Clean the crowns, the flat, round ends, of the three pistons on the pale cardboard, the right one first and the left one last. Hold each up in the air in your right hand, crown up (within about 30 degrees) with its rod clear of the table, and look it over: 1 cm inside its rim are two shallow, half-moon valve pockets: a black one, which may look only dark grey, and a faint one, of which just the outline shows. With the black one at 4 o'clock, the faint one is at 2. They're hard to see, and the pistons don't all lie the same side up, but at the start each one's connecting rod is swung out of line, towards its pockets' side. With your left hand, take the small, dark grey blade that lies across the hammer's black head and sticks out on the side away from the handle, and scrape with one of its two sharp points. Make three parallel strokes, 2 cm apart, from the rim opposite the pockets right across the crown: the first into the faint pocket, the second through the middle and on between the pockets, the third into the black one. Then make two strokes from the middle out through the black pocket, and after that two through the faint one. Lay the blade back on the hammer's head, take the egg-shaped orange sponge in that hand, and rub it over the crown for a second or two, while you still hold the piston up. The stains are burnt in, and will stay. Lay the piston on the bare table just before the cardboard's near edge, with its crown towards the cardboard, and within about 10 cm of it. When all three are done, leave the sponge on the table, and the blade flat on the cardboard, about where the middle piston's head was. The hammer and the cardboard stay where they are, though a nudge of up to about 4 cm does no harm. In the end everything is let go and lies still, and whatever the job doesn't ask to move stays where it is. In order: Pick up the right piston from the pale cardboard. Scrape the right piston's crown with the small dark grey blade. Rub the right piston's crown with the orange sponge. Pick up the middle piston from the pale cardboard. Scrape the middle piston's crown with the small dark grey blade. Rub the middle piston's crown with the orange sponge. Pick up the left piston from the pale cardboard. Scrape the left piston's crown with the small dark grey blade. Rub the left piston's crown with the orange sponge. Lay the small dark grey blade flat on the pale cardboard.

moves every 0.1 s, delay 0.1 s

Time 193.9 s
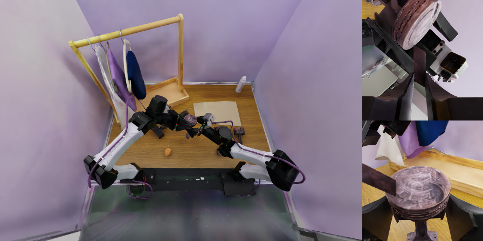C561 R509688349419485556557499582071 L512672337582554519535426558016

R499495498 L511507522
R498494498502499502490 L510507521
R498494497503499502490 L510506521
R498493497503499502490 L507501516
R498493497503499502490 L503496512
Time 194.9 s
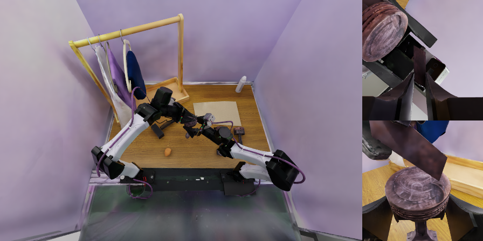C561 R509687349418485556556499583071 L517667344583553518536425556016

R501497501 L481509502497518503490
R501497500 L482506499497520502490
R501497501 L484504493497519500490
R501497501 L486503489497517500490
R501497500 L487503487497515499490
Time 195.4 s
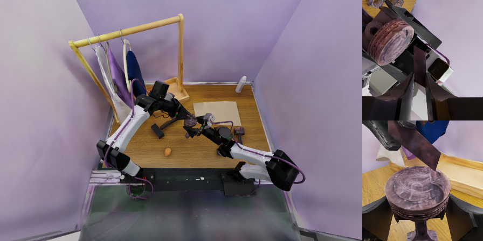C561 R509687349418484556556499583071 L512669347583556506546426550016

R501497500 L488502490497512499490
R501497501 L490503491497509499490
R501497501 L491504492497506499490
R501497500 L494503494496504499490
R501497500 L495502495496503499490
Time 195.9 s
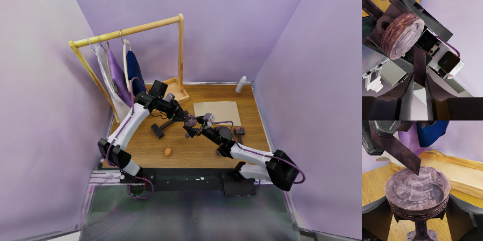C561 R509687349418484556556499583071 L510670344583556498551426544016

R501497500 L495502496495503499490
R501497500 L495502496495503499490
R501497500 L495502496495502499490
R500497500 L495502497495502499490
R500497500 L496502498496502499490
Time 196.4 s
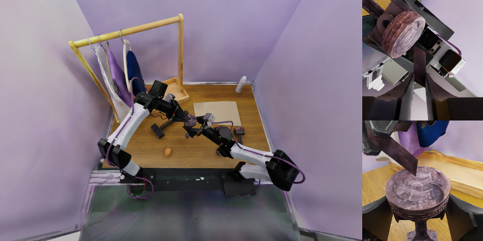C561 R509687349418484556556499583071 L509670343583556497551426544016

R500497500 L498502498497501499490
R500497500 L500503499
R500497500 L501503500
R500497500 L501503501
R500497500 L501502501
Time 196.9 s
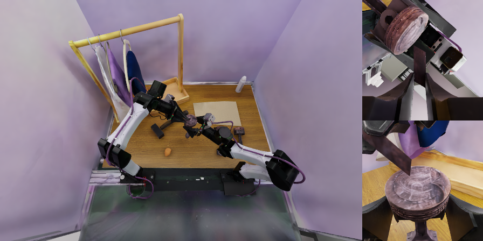C561 R509687349418484556556499583071 L508670342584555494551427545016

R500497500 L501501502
R500497500 L500501502
R500497500
R500497500
R500497500
R500497500 L502508503502500501490
R500497500 L503516505504500503490
